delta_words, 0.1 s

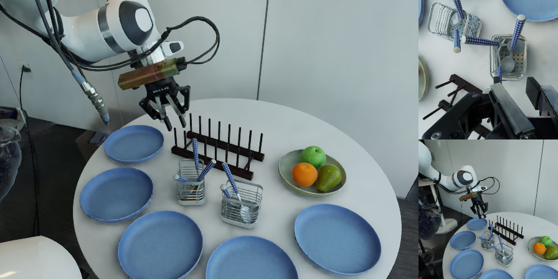R -88 463 685, 30 93 -19, -95 31 1, 36. Camera 710, 0 60 80, 100 0 0

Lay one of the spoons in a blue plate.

R right 2 down 18 away 13 tipnear 1 ccw 1 tipright 1 close 1
